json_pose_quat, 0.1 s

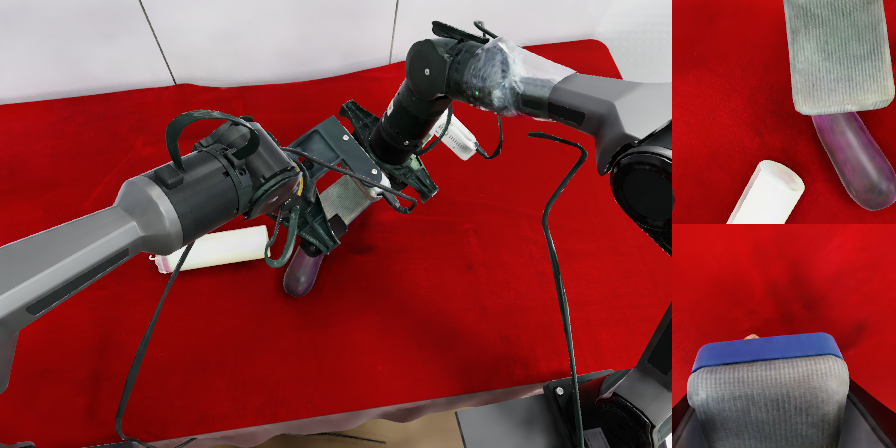R 341 -83 110, 0 30 -95, -82 -54 -17, 49. L 290 19 173, 35 -14 -92, -82 -52 -23, 100. Camera -4 15 715, 42 -6 -90, -15 -99 0
{"right": {"position": [0.341, -0.083, 0.110], "rotation": [0.134, -0.876, 0.458, 0.070], "gripper": 0.049}, "left": {"position": [0.290, 0.019, 0.173], "rotation": [0.026, -0.849, 0.490, -0.193], "gripper": 0.100}}

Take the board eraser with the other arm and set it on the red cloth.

{"right": {"position": [0.351, -0.073, 0.121], "rotation": [0.159, -0.868, 0.466, 0.061], "gripper": 0.030}, "left": {"position": [0.292, 0.008, 0.169], "rotation": [0.025, -0.846, 0.494, -0.198]}}
